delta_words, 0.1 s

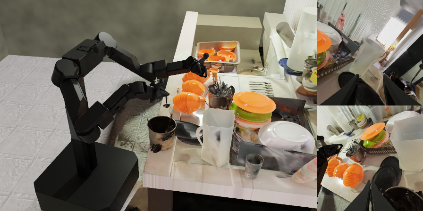R 43 876 1382, 85 39 36, 17 45 -88, 1. L 264 915 1664, 27 1 -96, -80 -55 -23, 40. Camera 1189, 0 56 83, 100 0 0

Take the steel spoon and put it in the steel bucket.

R right 7 down 1 near 2 tipaway 9 cw 2 close 1 L left 16 up 4 near 13 tipnear 6 cw 4 tipleft 2 open 1
